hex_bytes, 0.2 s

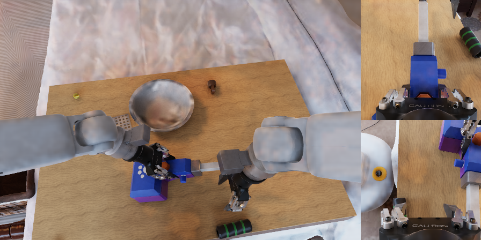R 112 747 231, -23 97 -3, -13 0 99, 69. L -11 808 327, 63 78 -1, -2 0 -100, 42. Camera 977, 0 85 53, 100 0 0

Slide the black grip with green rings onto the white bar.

75C71E8FB81280E79D4FC800800800800800800B97
